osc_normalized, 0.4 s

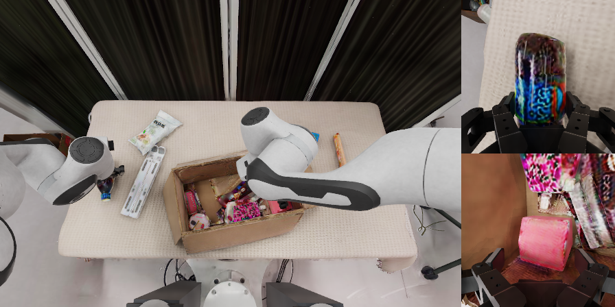R 381 -121 98, -33 -31 -89, 90 20 -40, 85. L 449 477 40, 10 34 -93, 25 -92 -31, 56. Camera 190 28 862, 40 1 -92, 2 -100 0

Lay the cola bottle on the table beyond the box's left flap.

[-0.035, -0.039, -0.181, 0.000, 0.000, 0.000, -0.99, 0.004, 0.002, 0.002, 0.000, -0.006, 0.002, -1.00]
